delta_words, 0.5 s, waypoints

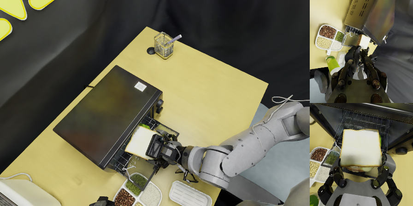R -11 642 128, -76 55 34, 37 -7 93, 110. L -131 480 -41, -7 75 66, -8 -66 74, 0. Camera 765, 0 90 43, 100 0 0

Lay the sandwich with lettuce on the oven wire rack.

R left 51 down 13 away 29 cw 7 tipleft 1 close 11 L right 0
